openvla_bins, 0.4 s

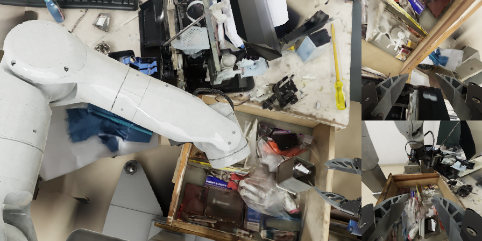R 317 127 644, -79 -22 57, 44 -86 28, 55. L 25 15 779, -19 -4 98, -90 41 -16, 60. Camera 786, 0 -31 -95

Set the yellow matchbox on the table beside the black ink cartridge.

128 128 128 128 128 128 180 178 141 176 129 119 95 198
